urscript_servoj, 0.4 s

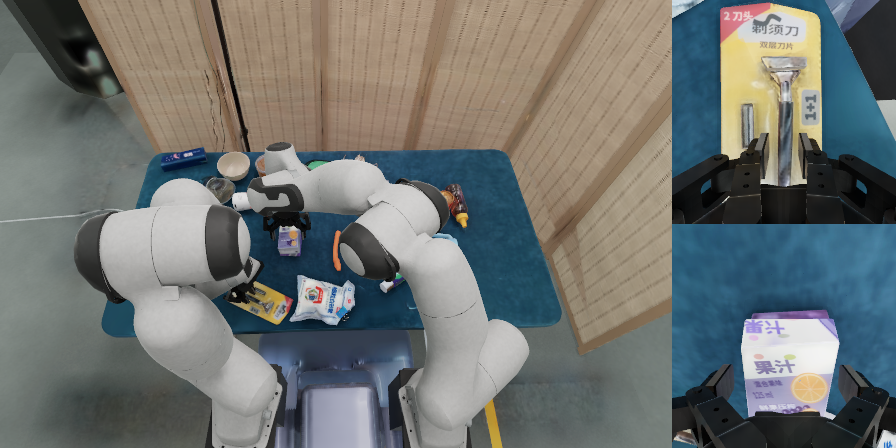R joints 39 40 2 -95 11 120 -15, 446 179 61, -31 -2 -95, 6 -100 0, 85. L joints -30 1 38 -170 -26 159 102, 260 286 31, -15 -16 -98, -91 41 7, 25. Camera -148 27 1128, 52 0 -85, 3 -100 2
servoj([0.6779, 0.6966, 0.0291, -1.6604, 0.1916, 2.0947, -0.2611]) # right
rq_move(0) # right
servoj([-0.5281, 0.0213, 0.6582, -2.9708, -0.4615, 2.7824, 1.7823]) # left
rq_move(181) # left

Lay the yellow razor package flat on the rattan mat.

servoj([0.6711, 0.6439, 0.0284, -1.6396, 0.1837, 2.0201, -0.2500]) # right
rq_move(1) # right
servoj([-0.5126, -0.0285, 0.6820, -2.9789, -0.3249, 2.7626, 1.6873]) # left
rq_move(255) # left
